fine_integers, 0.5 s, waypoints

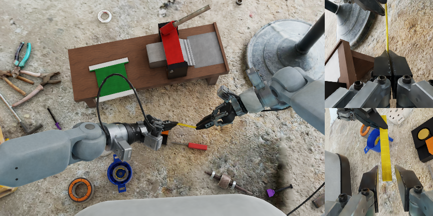R 343 -122 205, -26 84 -48, 69 -18 -70, 20. L 356 -49 201, 26 -84 -48, -68 20 -71, 2. Camera 104 7 1197, 29 -2 -96, -5 -100 0
34346,-12226,20532,-18451,-9441,-2082,1997,35635,-4905,20128,11470,-22975,15022,171

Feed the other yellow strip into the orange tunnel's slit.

35211,-14574,21847,-18483,-9726,-2215,2430,35610,-4914,20133,11469,-22975,15021,0
